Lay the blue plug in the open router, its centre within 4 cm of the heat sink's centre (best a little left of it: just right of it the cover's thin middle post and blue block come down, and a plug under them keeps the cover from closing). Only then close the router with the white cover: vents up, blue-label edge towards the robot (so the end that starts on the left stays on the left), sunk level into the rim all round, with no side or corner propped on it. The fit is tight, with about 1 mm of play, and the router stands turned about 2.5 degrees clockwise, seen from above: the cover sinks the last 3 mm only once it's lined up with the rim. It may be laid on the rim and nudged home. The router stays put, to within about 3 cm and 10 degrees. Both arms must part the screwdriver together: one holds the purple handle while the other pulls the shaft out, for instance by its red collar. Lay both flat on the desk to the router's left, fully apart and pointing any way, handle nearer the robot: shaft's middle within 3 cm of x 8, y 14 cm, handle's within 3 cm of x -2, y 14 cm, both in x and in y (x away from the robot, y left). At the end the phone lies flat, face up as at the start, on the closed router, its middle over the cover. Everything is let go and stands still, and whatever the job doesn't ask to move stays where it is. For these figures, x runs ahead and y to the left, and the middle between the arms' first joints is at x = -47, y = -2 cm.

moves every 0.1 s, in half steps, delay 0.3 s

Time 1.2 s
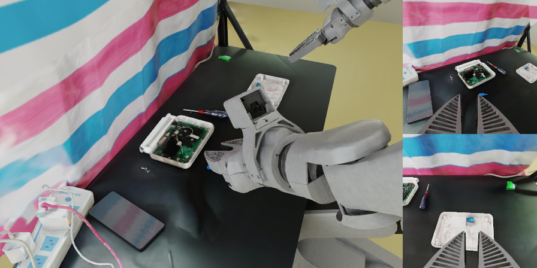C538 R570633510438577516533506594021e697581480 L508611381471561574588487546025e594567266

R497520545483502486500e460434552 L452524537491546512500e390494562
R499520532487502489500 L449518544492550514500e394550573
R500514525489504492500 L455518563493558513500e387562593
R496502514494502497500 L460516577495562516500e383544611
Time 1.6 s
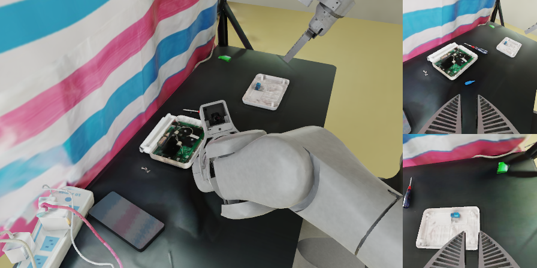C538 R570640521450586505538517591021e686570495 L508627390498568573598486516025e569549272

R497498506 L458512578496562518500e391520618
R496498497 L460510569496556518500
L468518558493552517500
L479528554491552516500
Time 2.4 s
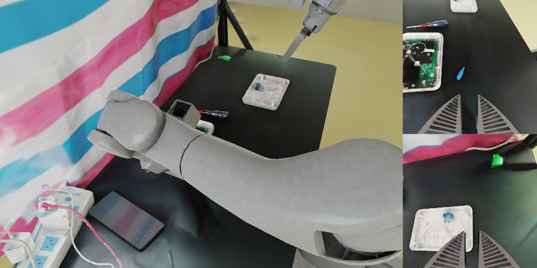C538 R570642526454589500540521589021e680564499 L502650405536581546583495444025e534552313

L484494529499518510500
L493496517500510504500
L500496509
L499494503
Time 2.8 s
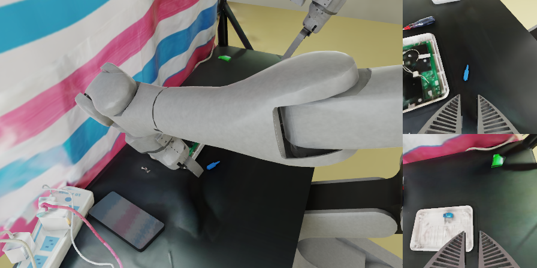C538 R570642525454589500540521589021e680564499 L497652411537586535569499428025e529543338

L501498502
hold
hold
hold
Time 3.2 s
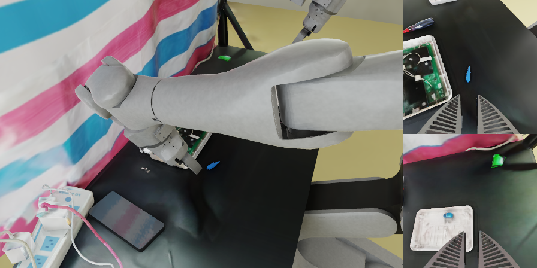C538 R570642525454589500540521589021e680564499 L497651413537587534567500425025e529542343

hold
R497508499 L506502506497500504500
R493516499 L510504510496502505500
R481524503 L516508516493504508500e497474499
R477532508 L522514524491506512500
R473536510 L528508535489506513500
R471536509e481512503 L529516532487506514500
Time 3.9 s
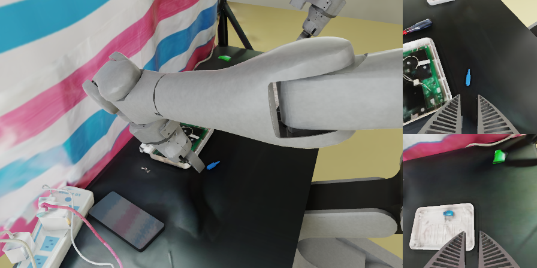C538 R570645524455589499540522589021e680564500 L499653414536588531565500424025e529540342

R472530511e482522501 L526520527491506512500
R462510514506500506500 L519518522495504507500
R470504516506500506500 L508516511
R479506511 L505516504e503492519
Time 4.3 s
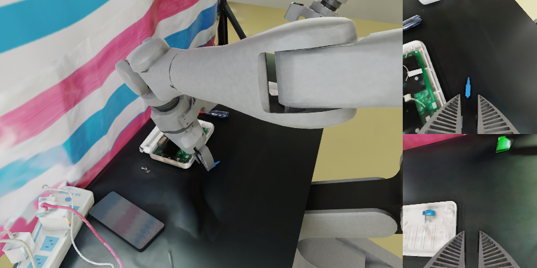C538 R567655523456590498540522589021e677564501 L505656420529593523562500422025e529535344

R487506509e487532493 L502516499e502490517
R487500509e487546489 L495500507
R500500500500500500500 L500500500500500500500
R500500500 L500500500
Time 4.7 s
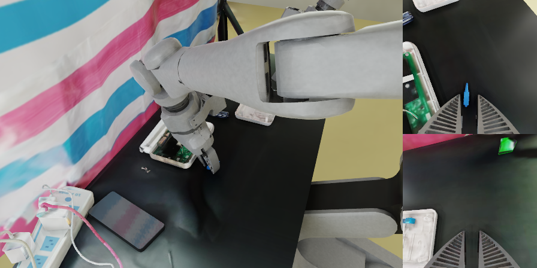C538 R564658524455589499539521589021e675565501 L508660421528594521562499421025e529535347

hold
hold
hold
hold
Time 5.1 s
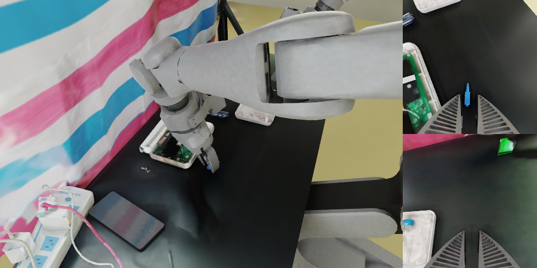C538 R563659524454589499540521589021e674571500 L507659422528594521562499421025e529535346

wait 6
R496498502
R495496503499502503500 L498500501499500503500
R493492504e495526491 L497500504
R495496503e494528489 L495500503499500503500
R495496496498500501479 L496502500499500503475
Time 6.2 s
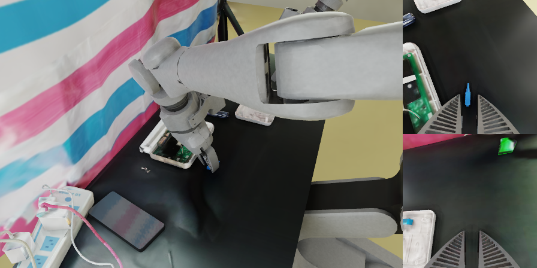C538 R563659525455589500539520590021e674571500 L508659422528594521561499421025e529535346

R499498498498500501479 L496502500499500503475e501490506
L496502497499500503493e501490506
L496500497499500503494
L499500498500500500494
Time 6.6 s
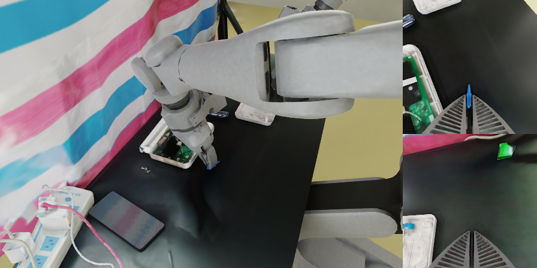C538 R561658525453588500540521589002e673574499 L508659423527594521561500421007e529535347

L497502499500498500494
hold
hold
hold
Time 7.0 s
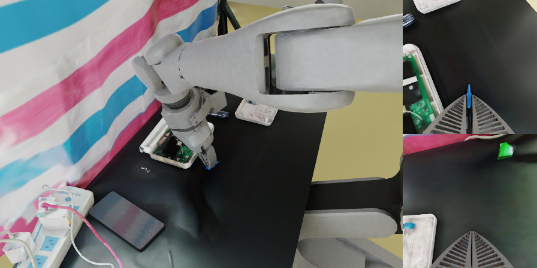C538 R561658525453588500540521589000e673574498 L507659422527594521561501421007e529534347

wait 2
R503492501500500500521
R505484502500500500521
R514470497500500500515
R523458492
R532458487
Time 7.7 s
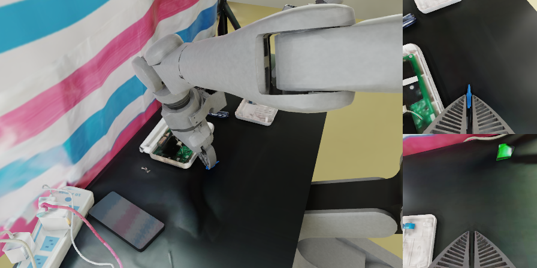C538 R562656526453588500540521589011e673574498 L507659423526594521561501421007e529534347

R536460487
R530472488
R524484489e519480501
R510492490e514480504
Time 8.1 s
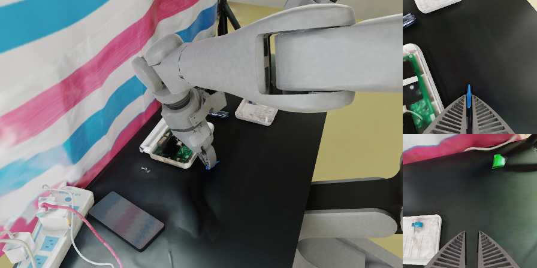C538 R566646527452588501540521589019e676572498 L507659423526594521561501421007e529534347

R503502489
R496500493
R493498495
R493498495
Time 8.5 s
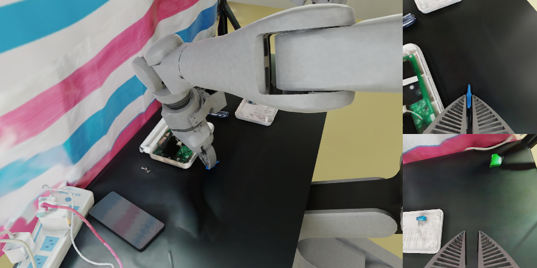C538 R570643526454589500540521589019e679570498 L507659423526594521561501421007e529534347

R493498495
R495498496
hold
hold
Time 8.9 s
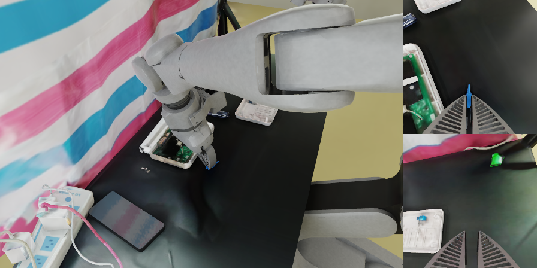C538 R570643526454589500540521589019e679570498 L507659423526594521561501421007e529534347

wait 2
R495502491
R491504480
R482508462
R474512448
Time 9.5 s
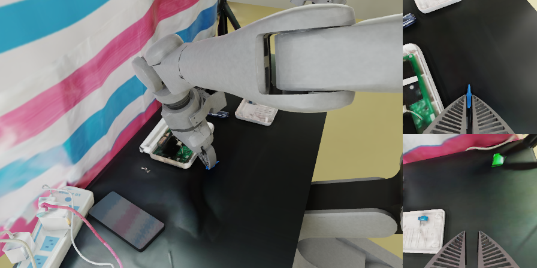C538 R569643525453588500540521589019e679570498 L507659423526594521561501421007e529534347

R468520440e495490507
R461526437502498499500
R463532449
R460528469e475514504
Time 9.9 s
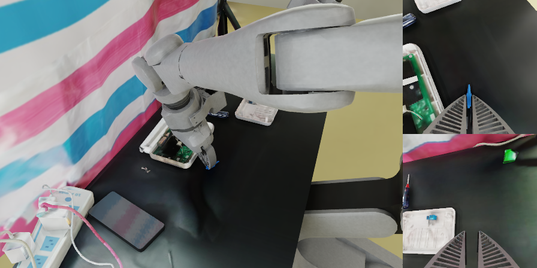C538 R565645516453588499540522589019e679570498 L507659423526594521561501421007e529534347

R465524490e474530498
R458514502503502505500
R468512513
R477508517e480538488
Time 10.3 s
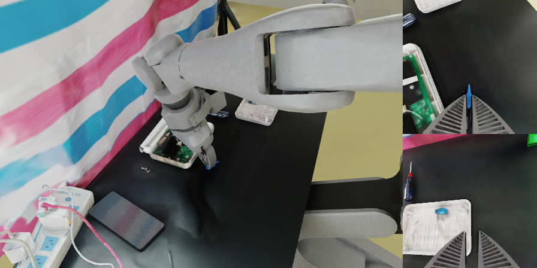C538 R560655505456590498539521589019e676570499 L507659423526594521561501421007e529534347

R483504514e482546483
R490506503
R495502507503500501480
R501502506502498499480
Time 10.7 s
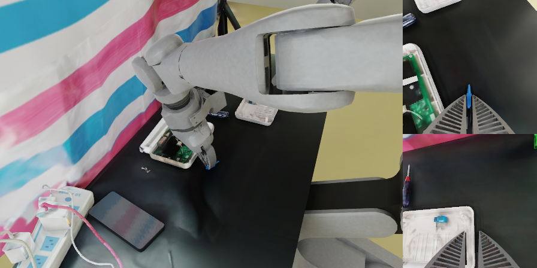C538 R555658505454589500540521589019e673574498 L507659423526594521561501421007e529534347

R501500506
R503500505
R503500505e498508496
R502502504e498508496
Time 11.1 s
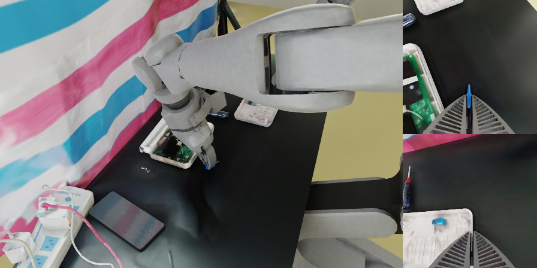C538 R554658505454589500540521589002e671578497 L507659423526594521561501421007e529534347

hold
hold
hold
hold
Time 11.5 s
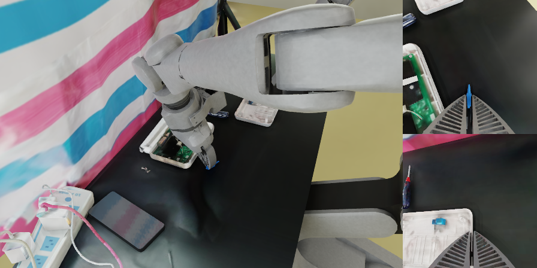C538 R554658506454589500539521590002e671578497 L507659423526594521561501421007e529533347

hold
R500496500 L500492500
R500494500 L500484500
R500488500 L497468504
R499484498e496512493 L496456509500498500494
R500480496e496514493 L492454514502484499494
R496476489 L487454518503474501494
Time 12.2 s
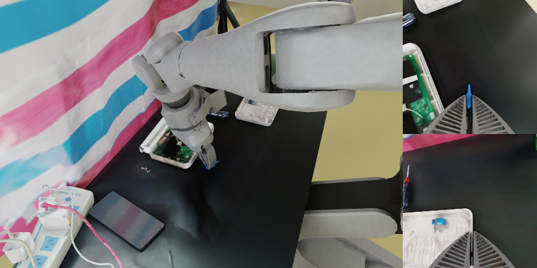C538 R555658506454589500539520590002e671578497 L507658422526594521561500421007e529532347

R496470489 L481468519501460502494e501462477
R498466488 L480478522503450501494e500470475
R500466487 L477490517501442502494
R503470485 L477494517501438502494
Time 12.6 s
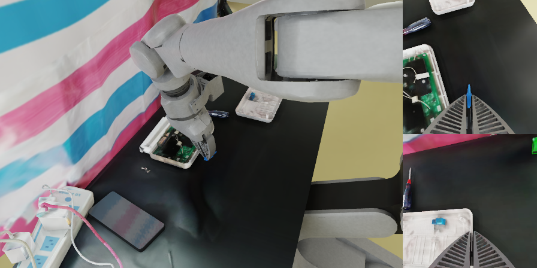C538 R555654507454589500540520590002e670579497 L505651424524594524572499431007e529527343

R504468482 L479496516500440500494
R505468479 L481500515500440500494
R505468479 L483504514500438500494
R503468480 L485506510499438498494
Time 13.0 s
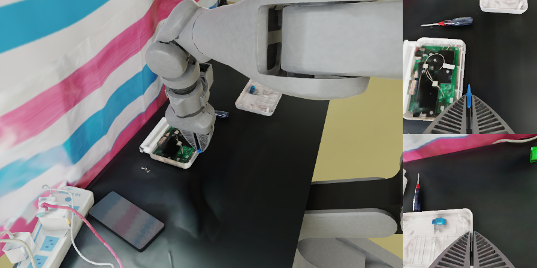C538 R555648505454589501540520590002e670577498 L501649428511594532594501466007e529524338

R502468478 L487510509496440497494
R502468478 L487512509497440499494e498562501
R501472481 L489512513499440498494e500564504
R500476484e507476508 L491518509498436496494
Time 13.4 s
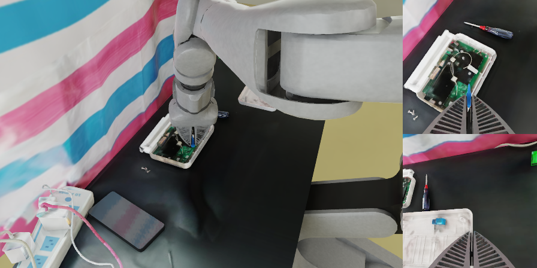C538 R556641502454589500539520590002e671574499 L496648431495594534599501512007e528528336

R500478484e508476507 L487512514499434498494
R502484483 L482506521500430500494
R501488486 L481506519500434500494
R499488489 L483508523502440499494
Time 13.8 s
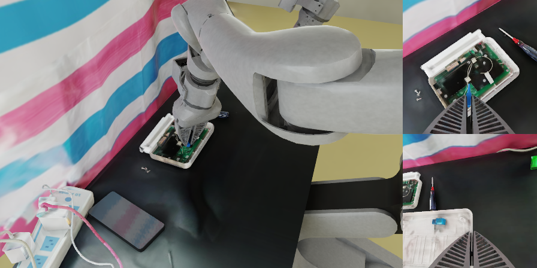C538 R556636500454589501539520590002e672571500 L492649433482594529586501551007e528538338

R498492492 L484512525503454501494
R499496494 L478510523504466503494
R499496494 L478504523504480503494
R499496494e506486503 L486510517501488502494e506478536
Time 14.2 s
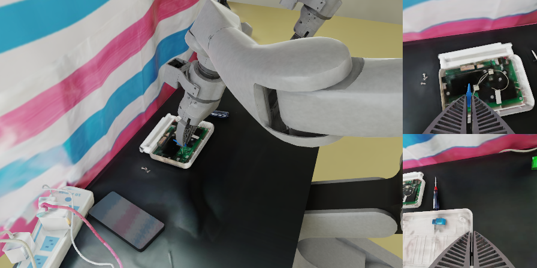C538 R556634498454589500539520590002e672569501 L490652435473595518557501583007e529543344

R499498494e506486503 L496512509e505474529
R501502493 L490494515
R500500500 L500500500500500500494
R500500500 L500500500
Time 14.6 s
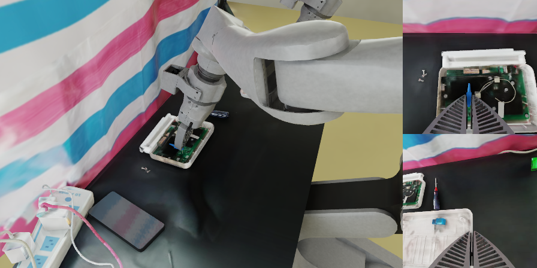C538 R556634498454589500539520590002e673568501 L488656437471595514546501589007e530540351

hold
L496498502
L497496504
L498496505
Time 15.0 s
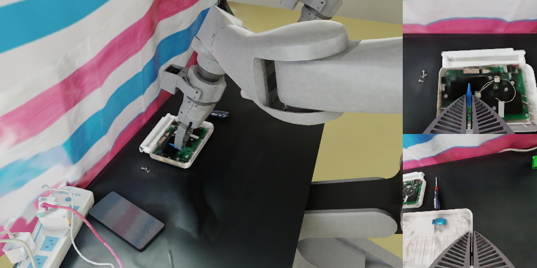C538 R557634497454589500540521590002e673568501 L487657437471595514546501589007e530540351

L497496504
L499496503
L499496503
L499498503
